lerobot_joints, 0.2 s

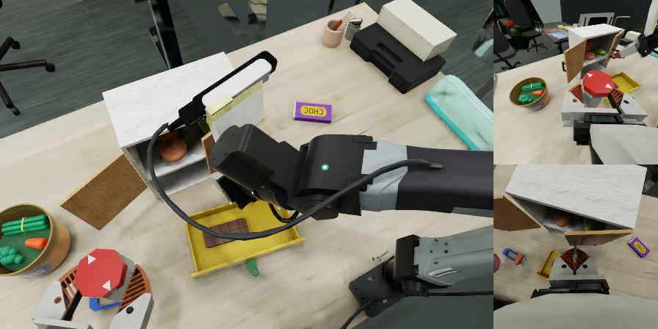R joints 46 79 58 -32 20 24, 305 -28 158, 65 17 -74, 26 -97 0, 8. L joints 40 33 21 -40 66 48, 219 209 165, 78 -53 -32, -57 -82 0, 63. Camera 66 58 659, 41 -21 -89, -46 -89 0
{"right_j1.pos": 45.8, "right_j2.pos": 78.9, "right_j3.pos": 58.4, "right_j4.pos": -31.8, "right_j5.pos": 20.3, "right_j6.pos": 24.2, "right_grip.pos": 7, "left_j1.pos": 39.5, "left_j2.pos": 32.7, "left_j3.pos": 21.1, "left_j4.pos": -39.9, "left_j5.pos": 65.5, "left_j6.pos": 48.3, "left_grip.pos": 58}

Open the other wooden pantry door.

{"right_j1.pos": 44.5, "right_j2.pos": 69.9, "right_j3.pos": 52.1, "right_j4.pos": -34.2, "right_j5.pos": 17.2, "right_j6.pos": 20.0, "right_grip.pos": 4, "left_j1.pos": 39.5, "left_j2.pos": 32.7, "left_j3.pos": 21.1, "left_j4.pos": -39.9, "left_j5.pos": 65.5, "left_j6.pos": 48.3, "left_grip.pos": 44}
